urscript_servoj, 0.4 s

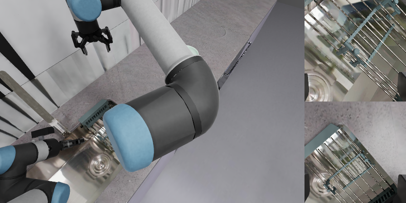R joints -204 -115 105 -81 -91 17, 337 -307 622, 0 -2 -100, -65 -76 1, 85. L joints -240 -92 154 -186 -106 -20, 250 1 352, 3 -61 -79, -71 -57 41, 85. Camera -196 -4 1077, 35 -44 -83, -79 -62 0
servoj([-3.5538, -2.0022, 1.8270, -1.4075, -1.5888, 0.2976]) # right
rq_move(0) # right
servoj([-4.1814, -1.6054, 2.6876, -3.2471, -1.8575, -0.3505]) # left
rq_move(0) # left

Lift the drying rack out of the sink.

servoj([-4.3419, -1.4441, 2.6901, -3.3758, -1.7656, -0.8067]) # left
